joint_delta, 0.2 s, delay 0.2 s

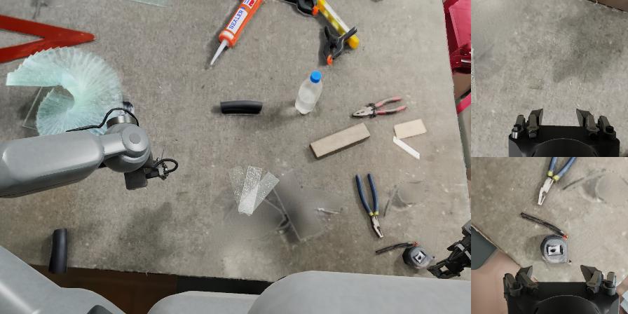R joints -51 -26 -30 121 59 -32 -19, 194 -477 120, 0 -1 -100, 68 -73 0, 80. L joints 126 34 -63 -116 18 -14 50, 351 281 136, 0 0 -100, -31 95 0, 56. Camera 112 42 1087, 32 2 -95, 6 -100 0

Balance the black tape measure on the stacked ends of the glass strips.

R423584549462522487564501 L500500500500500500500501
